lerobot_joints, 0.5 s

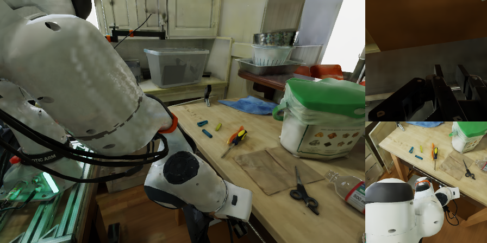R joints -73 53 35 -131 -15 197 -39, 538 -255 -127, 58 9 -81, -2 99 10, 25. Camera 272 -544 379, 25 86 -45, 96 -27 2
{"j1.pos": -72.8, "j2.pos": 53.5, "j3.pos": 35.1, "j4.pos": -130.6, "j5.pos": -15.0, "j6.pos": 196.7, "j7.pos": -39.2, "grip.pos": 29}

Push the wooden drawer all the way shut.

{"j1.pos": -69.6, "j2.pos": 40.0, "j3.pos": 29.3, "j4.pos": -139.0, "j5.pos": -10.9, "j6.pos": 189.7, "j7.pos": -35.6, "grip.pos": 78}
